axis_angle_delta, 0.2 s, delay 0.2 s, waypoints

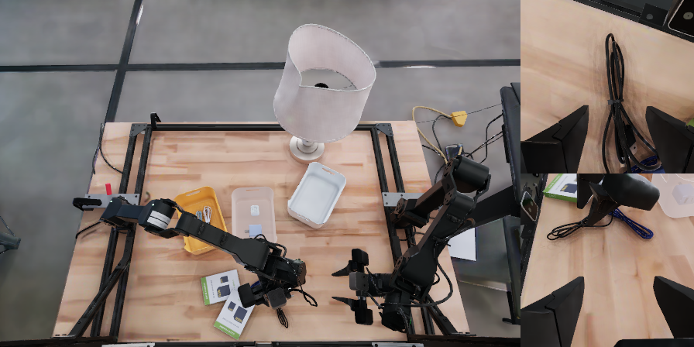R -218 -204 103, 5 77 -64, 100 -8 -2, 55. L -247 -37 40, -45 -19 -87, -36 93 -2, 45. Camera -313 4 1036, 43 0 -90, 0 -100 0

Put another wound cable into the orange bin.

right position: 0.0 0.0 0.0; rotation: -0.54 0.54 -0.65 0.7; gripper: 5.6
left position: -1.3 -0.5 -2.6; rotation: -0.38 0.67 -0.64 1.2; gripper: 0.0
